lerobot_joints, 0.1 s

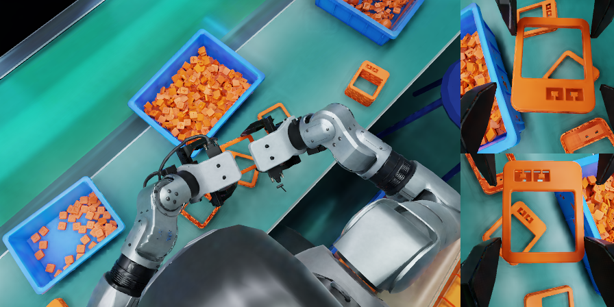R joints 6 -40 -9 -29 -14 13 64, 213 -180 120, 43 48 -76, 90 -28 33, 63. L joints -59 21 -60 -2 -3 32 -43, 233 -122 121, 2 -75 -66, -91 27 -33, 81. Camera 92 -10 776, 21 -20 -96, -68 -74 0
{"right_j1.pos": 6.2, "right_j2.pos": -40.4, "right_j3.pos": -8.9, "right_j4.pos": -29.3, "right_j5.pos": -13.5, "right_j6.pos": 12.9, "right_j7.pos": 63.9, "right_grip.pos": 77, "left_j1.pos": -58.9, "left_j2.pos": 20.5, "left_j3.pos": -59.7, "left_j4.pos": -2.4, "left_j5.pos": -2.9, "left_j6.pos": 31.8, "left_j7.pos": -42.6, "left_grip.pos": 99}

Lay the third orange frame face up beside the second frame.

{"right_j1.pos": 6.2, "right_j2.pos": -40.4, "right_j3.pos": -8.9, "right_j4.pos": -29.3, "right_j5.pos": -13.5, "right_j6.pos": 12.9, "right_j7.pos": 63.9, "right_grip.pos": 64, "left_j1.pos": -58.7, "left_j2.pos": 20.1, "left_j3.pos": -60.1, "left_j4.pos": -1.7, "left_j5.pos": -2.7, "left_j6.pos": 31.2, "left_j7.pos": -42.5, "left_grip.pos": 100}
